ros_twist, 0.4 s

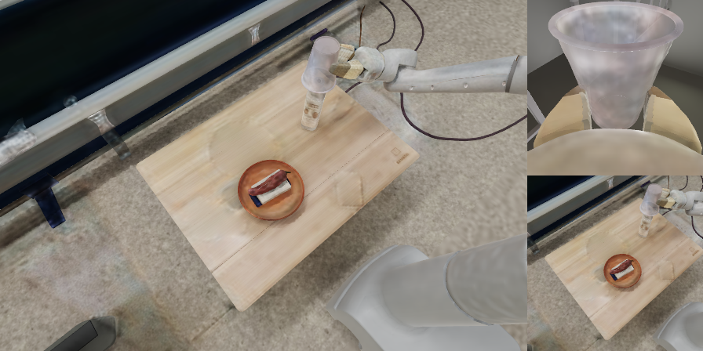R 628 -147 320, 47 82 34, -87 50 -2, 67. Camera 241 413 900, 35 -29 -89, -64 -77 0

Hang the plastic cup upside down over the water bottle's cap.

twist: {linear: {x: 0.005, y: -0.024, z: 0.001}, angular: {x: 0.01, y: 0.02, z: 0.00}}
gripper: {position: 0.064}
